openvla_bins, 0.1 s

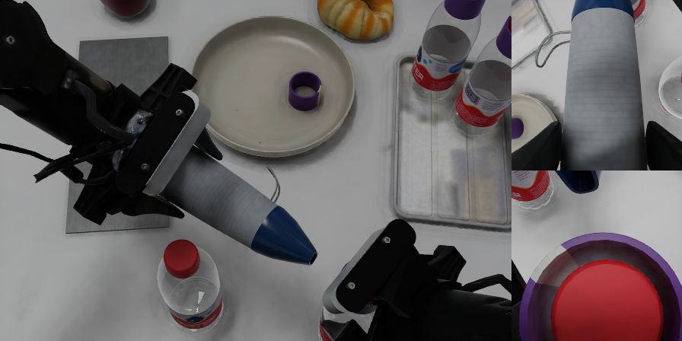R 92 123 581, -42 5 91, 65 -68 34, 56. L -60 7 571, 54 41 73, -54 84 -7, 54. Camera 688, 0 -45 -89

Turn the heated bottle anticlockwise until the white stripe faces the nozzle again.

128 128 127 128 120 114 90 128 128 128 128 128 128 76
